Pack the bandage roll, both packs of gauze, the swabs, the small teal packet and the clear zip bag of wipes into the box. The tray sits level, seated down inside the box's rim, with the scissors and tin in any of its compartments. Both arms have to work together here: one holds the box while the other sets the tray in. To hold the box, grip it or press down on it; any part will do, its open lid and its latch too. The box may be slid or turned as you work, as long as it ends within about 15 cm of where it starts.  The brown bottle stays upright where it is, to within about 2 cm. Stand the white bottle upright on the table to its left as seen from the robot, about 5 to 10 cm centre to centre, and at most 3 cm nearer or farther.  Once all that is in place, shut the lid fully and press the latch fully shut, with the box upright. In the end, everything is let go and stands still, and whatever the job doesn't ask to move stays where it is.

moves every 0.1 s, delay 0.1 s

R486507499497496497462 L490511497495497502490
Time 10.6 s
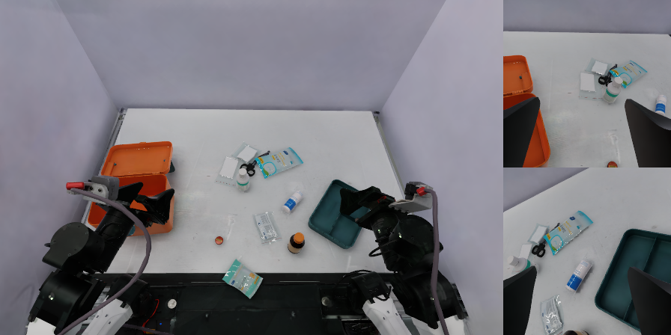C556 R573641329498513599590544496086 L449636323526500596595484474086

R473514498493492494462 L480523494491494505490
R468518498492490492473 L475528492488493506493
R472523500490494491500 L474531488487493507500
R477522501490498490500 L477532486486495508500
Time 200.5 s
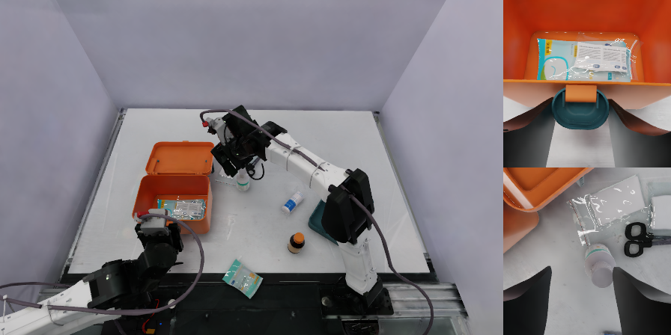C556 R484671370448579533558504581056 L447685318496534594600504503049

R520510505496509495500 L499502499
R520509505496509495500 L499502499
R520509506496509495500 L499502499
R520509505495509495500 L499502499
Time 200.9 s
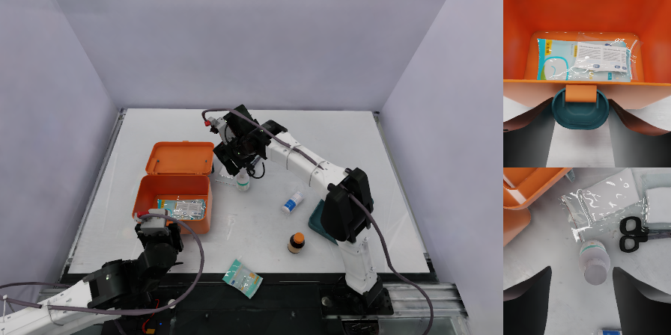C556 R486672372451580534561504579056 L447685318496534594600504503049

R518509504496508496500 L499502499
R515507503496507497500 L499502499
R513506501497506497500 L499502499
R512506500497505498500 L499502499499501503490
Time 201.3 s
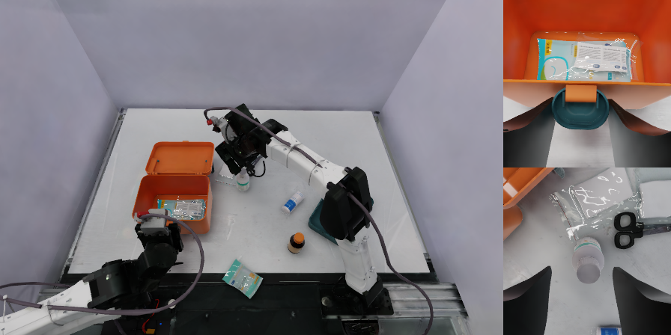C556 R488673373453581535563503577056 L447685318496534594600504503049

R512506500497505498500 L499502499
R512506500496505498500 L499502499
R511506500497504498500 L499502499499501503490
R509505499497503498500 L499502499
R505504498 L499502499
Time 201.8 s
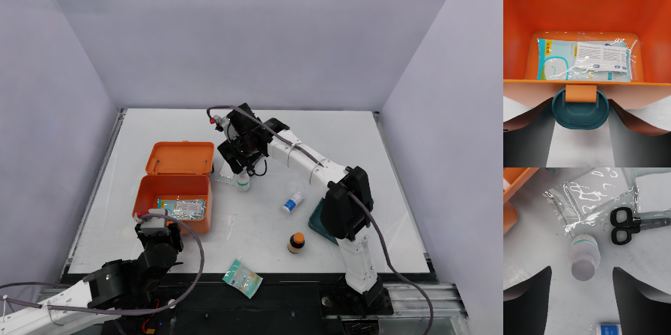C556 R490674374455582535566504575056 L447685318496534594600504503049

R502504497 L499502499
R500503498 L499502499
R500503498 L499502499
R499502499 L499502499
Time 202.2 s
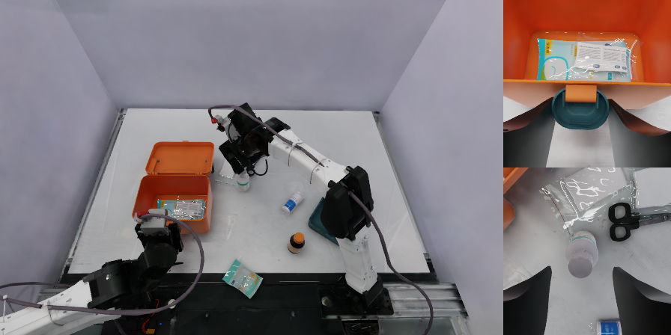C556 R491674374457583535567504574056 L447685318496534594600504503049

R499502499 L499502499
R499502499 L499502499
R499502499 L498502499
R499502499 L499502499
R499502499 L499502499
L499502499
L499502499
L499502499
R499506499 L499502499
R499511499 L499502499
R499513499 L499502499
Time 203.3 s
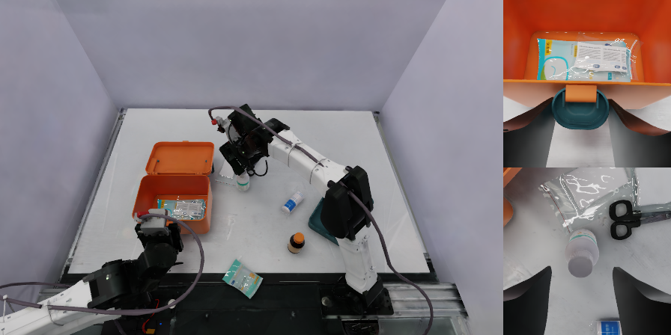C556 R492676373458584534567504574056 L447685318496534594600504503049

R497506502 L499502499
R495500505504500503500 L499502499
R494498506504500503500 L499502499
R495499506504500503500 L499502499499501503490
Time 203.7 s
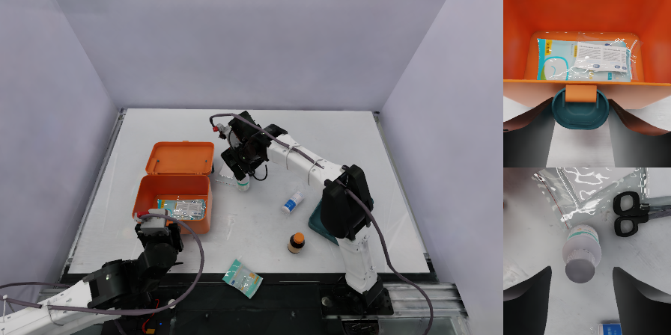C556 R493682372459586532567505574056 L447685318496534594600504503049

R495498505504500503500 L499502499
R496499505504500503500 L499502499
R496497505504500503500 L499502499
R495494505504500503500 L499502499499501503490
